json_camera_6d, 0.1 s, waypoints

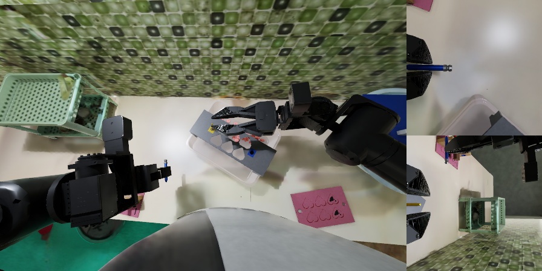R 36 -40 455, -95 3 31, 5 -97 25, 23. L -120 111 475, 18 10 98, 97 -19 -16, 9. Camera 607, -6 -26 -96
{"right": {"position": [0.036, -0.040, 0.455], "rotation": [-0.310, -0.257, -0.915, 0.051, -0.966, 0.254], "gripper": 0.023}, "left": {"position": [-0.120, 0.111, 0.475], "rotation": [-0.168, -0.977, 0.130, 0.969, -0.188, -0.159], "gripper": 0.009}}

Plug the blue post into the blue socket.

{"right": {"position": [0.036, -0.040, 0.455], "rotation": [-0.318, -0.261, -0.911, 0.050, -0.965, 0.259], "gripper": 0.023}, "left": {"position": [-0.120, 0.110, 0.474], "rotation": [-0.160, -0.978, 0.134, 0.971, -0.181, -0.159], "gripper": 0.000}}
